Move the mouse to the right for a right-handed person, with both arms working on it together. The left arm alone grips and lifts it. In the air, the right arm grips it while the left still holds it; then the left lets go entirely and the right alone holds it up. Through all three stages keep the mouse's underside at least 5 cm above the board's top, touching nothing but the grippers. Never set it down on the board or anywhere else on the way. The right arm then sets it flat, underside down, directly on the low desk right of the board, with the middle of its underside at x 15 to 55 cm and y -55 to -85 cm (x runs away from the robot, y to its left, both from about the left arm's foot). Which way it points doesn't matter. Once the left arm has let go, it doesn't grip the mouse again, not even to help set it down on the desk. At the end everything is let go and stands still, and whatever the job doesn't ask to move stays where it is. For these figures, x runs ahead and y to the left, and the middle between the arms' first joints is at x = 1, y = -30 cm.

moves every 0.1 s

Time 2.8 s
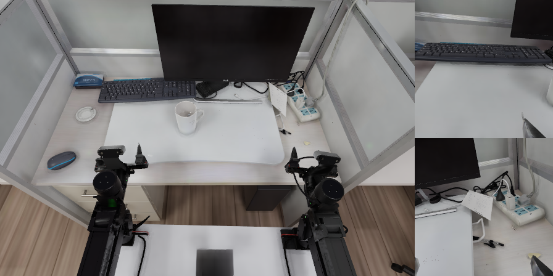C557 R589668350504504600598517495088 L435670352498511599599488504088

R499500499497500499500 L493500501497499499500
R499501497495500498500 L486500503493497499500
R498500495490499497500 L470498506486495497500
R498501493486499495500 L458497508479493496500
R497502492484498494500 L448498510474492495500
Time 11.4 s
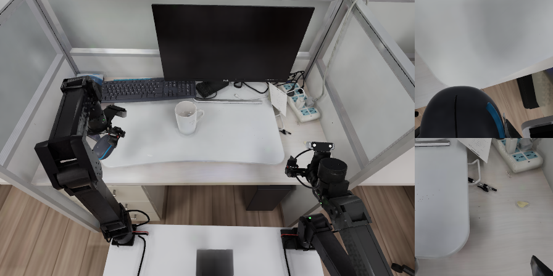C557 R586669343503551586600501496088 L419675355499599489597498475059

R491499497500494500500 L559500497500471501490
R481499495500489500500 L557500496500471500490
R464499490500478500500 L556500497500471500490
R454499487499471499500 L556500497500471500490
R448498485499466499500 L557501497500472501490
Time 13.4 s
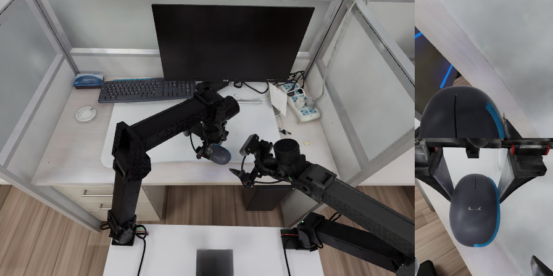C557 R528667338427551546554501584088 L510677349508599493553501585059

hold
R494504503
R487508507
R477515512
R472519516
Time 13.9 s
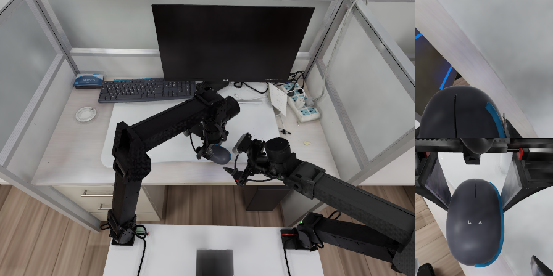C557 R522671341427551546554501584088 L510677349507600494553501585059

R475517514
R480511512
R486506508
R489504507
R494502504
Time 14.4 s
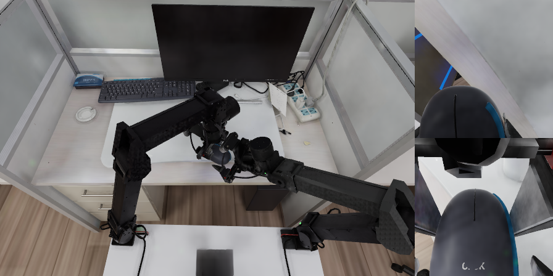C557 R514676346428551546554501584088 L510677349507600494553501585059

R498501502
hold
hold
hold
R501501500500500499460
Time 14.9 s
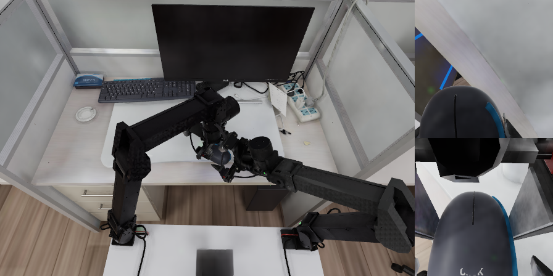C557 R514676346427551547554501584082 L510676349507600494553501585059

R501501500500500499460
R500501500500499499460
R501501500500500500460
R500501499500500500460
R500501499500500500460
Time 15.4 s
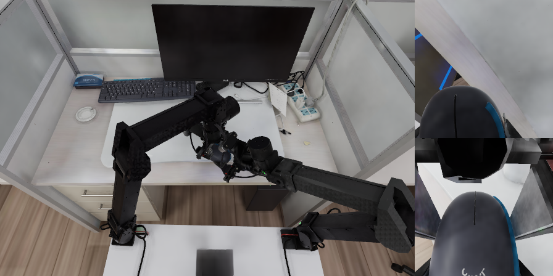C557 R514676346427551546554501584060 L510676349507600495553501585059

hold
hold
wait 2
L500500499499500500529
L500500499499500500529
L500501500500500500524
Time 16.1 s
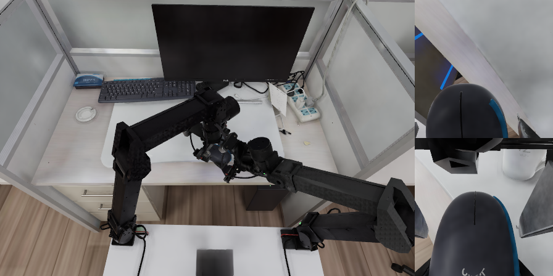C557 R514677346428551547555500584060 L510676349507600494553501585084

R499497500 L500501501500500500506
R499497500
R499497500
R499498500
R509498494
R520497488
R540499477 L500489500
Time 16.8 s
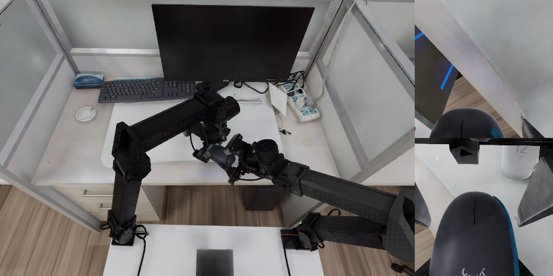C557 R519674343427549548555500584060 L510676349507600494553501585087

R555502471498501499490 L499477500
R567504480498508498490 L487475495501500503500
R572507491497515497490 L474480488501500506500
R574508506496523497490 L464486485503500507500
R571509515496526498490 L460490485504500507500
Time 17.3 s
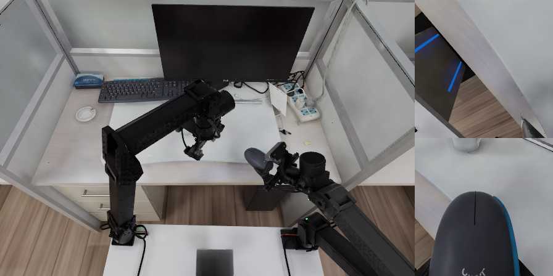C557 R552673340442549565575500567060 L502666345503600497553501585087

R571508520496528499490 L466495488504500506500
R570506521496529499490 L472497491504500505500
R568504522497529500490 L484499495502500504500
R568501524499529500490 L493499499
R569502525500528500490
